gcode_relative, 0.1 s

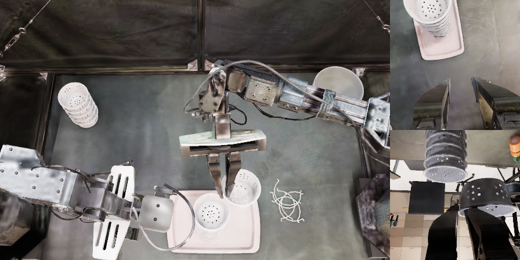R 6 -37 261, -74 -4 -67, 10 -99 -4, 4. L -47 117 238, -5 -34 -94, -99 14 1, 28. Camera -172 11 955, 40 1 -92, 0 -100 -1

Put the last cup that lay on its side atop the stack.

T1 G91 G1 X-6.6 Y2.9 Z3.7 A-2.0 B1.5 C-1.1 S0.0
